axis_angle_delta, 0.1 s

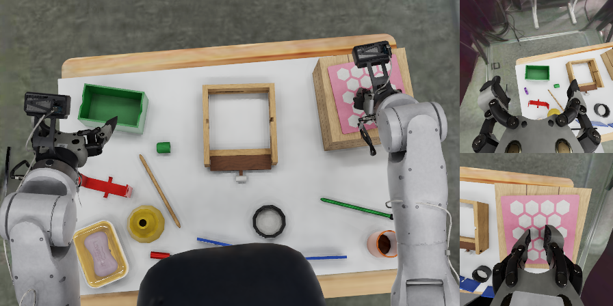R 501 -324 131, 51 5 -86, 12 -99 1, 26. L 456 244 285, 79 -13 -59, -15 -99 1, 121. Camera 186 -9 1345, 17 -1 -99, -8 -100 0

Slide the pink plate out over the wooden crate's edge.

right position: 2.9 0.8 0.8; rotation: 0.32 -0.72 0.61 0.4; gripper: 2.6
